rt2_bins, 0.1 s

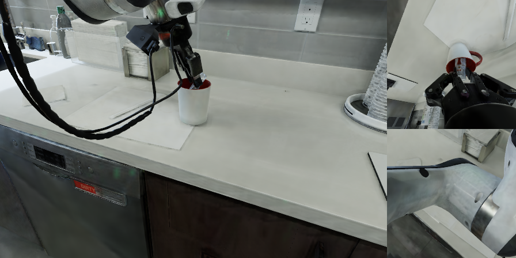R 711 -214 121, 29 -26 -92, 64 77 -2, 34. Camera 139 -476 352, 78 35 -52, 43 -90 2

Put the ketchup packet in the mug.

0 128 128 126 127 128 128 240
